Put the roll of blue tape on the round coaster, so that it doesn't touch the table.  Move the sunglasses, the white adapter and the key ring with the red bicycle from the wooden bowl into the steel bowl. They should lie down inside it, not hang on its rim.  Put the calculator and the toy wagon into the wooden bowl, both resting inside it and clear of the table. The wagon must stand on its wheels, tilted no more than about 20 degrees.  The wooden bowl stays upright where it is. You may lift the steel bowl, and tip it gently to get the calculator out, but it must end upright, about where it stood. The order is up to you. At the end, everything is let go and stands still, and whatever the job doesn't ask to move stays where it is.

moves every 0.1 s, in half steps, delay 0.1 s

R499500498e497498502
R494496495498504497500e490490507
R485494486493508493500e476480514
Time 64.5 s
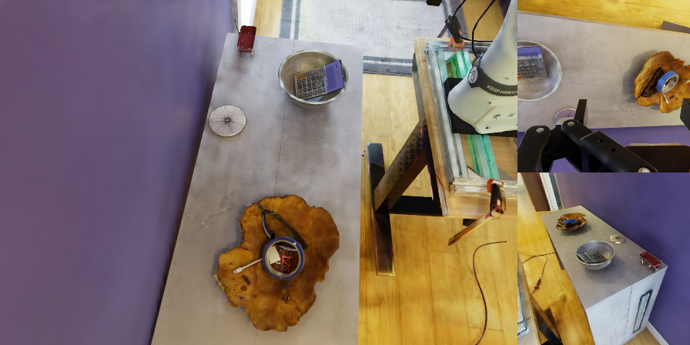C563 R570610389487597478502478402087e697558406

R474488476489512488500e455466523
R462482466484518484500e433452534
R445476455480524478500e411440539
R431476448480528470500e387432541
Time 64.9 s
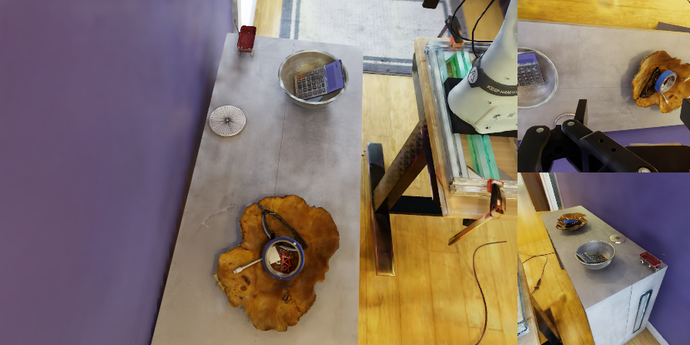C563 R567610386491596474494474404087e692554409

R417480443481534465500e363426538
R407488438482538459500e341426529
R395498431486542454500e324432519
R387512427490548451500e308440503
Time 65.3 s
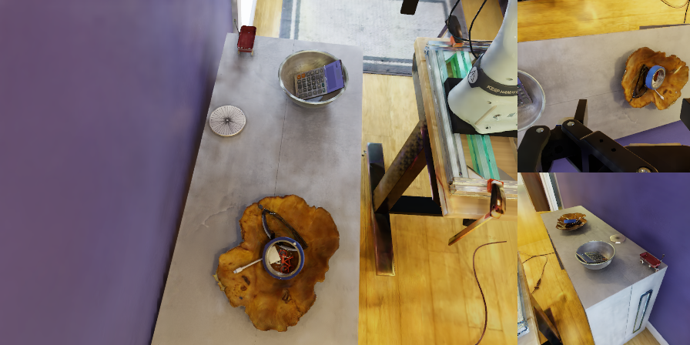C563 R559609379500594467476468408087e678547413

R380526420497550446500e294452486
R375542413503554444500e287466464
R371558407510556444500e282482443
R372576401519558446500e285502420
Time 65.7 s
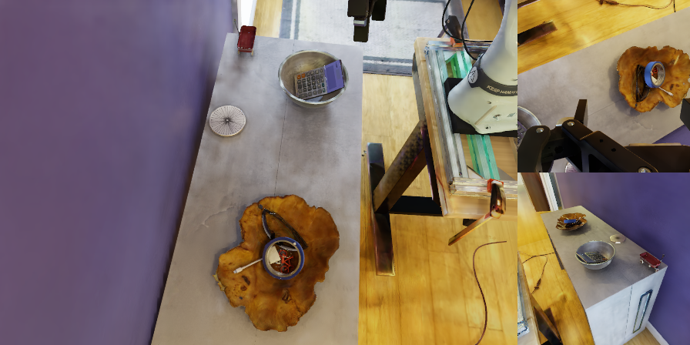C563 R542615366516591462443477421087e649540411

R376592396527558448500e292522398
R384606391534558450500e301542379
R392618385542558455500e315562365
R403628383548558460500e335580351
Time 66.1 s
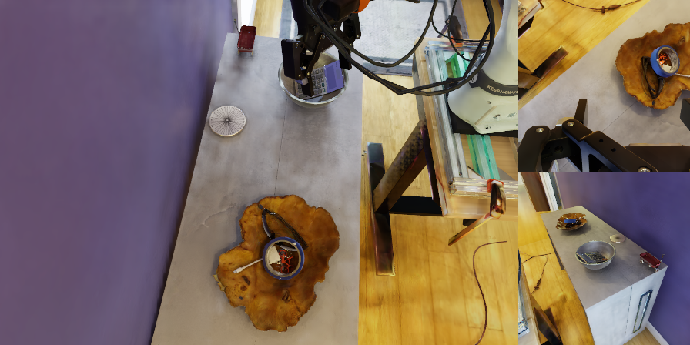C563 R527631351528591469421503439087e624543397

R414636377555556470500e359598333
R425640377557552478500e384612327
R439640379560548485500e410624329
R451636383560544493500e430634334
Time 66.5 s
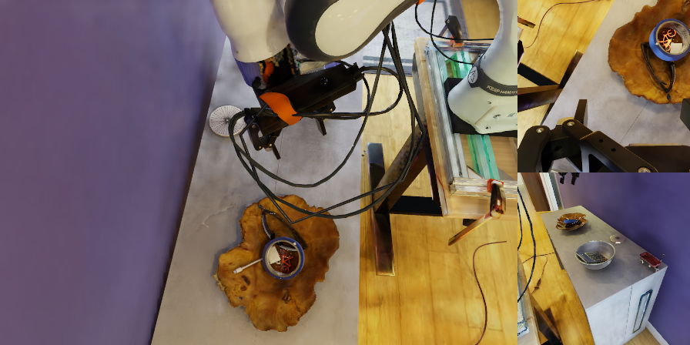C563 R519651335534593482411525463087e607553379

R465632386560538500500e451640344
R478626389558534506500e471642355
R488618394554528512500e486640369
R497608400549524515500e499636385
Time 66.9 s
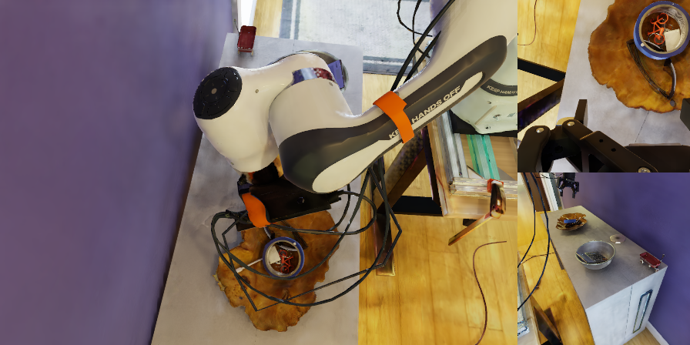C563 R517674316532594506406533491087e602572356

R503598408543520517500e505630402
R508586419538518517500e510620418
R510574430533514516500e511606434
R509560443527512515500e509590450
